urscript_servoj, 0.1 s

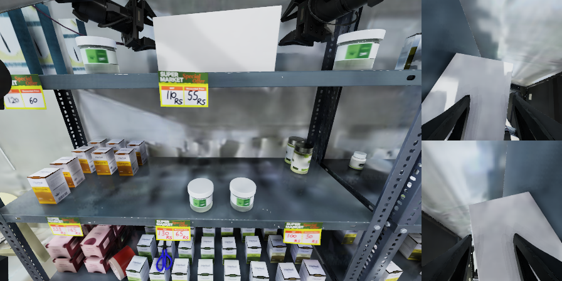R joints 10 87 106 -31 -18 95, 433 -181 484, 86 47 -20, -25 4 -97, 54. L joints -5 109 136 -44 38 -88, 485 166 488, 70 -68 -23, 26 -5 96, 55. Camera -80 -4 377, 93 4 -37, 3 -100 -1
servoj([0.1748, 1.5227, 1.8557, -0.5448, -0.3213, 1.6616]) # right
rq_move(101) # right
servoj([-0.0832, 1.9036, 2.3784, -0.7670, 0.6675, -1.5279]) # left
rq_move(97) # left

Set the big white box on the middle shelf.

servoj([0.1762, 1.5194, 1.8478, -0.5497, -0.3208, 1.6618]) # right
rq_move(102) # right
servoj([-0.0821, 1.8901, 2.3440, -0.7660, 0.6635, -1.5428]) # left
rq_move(101) # left
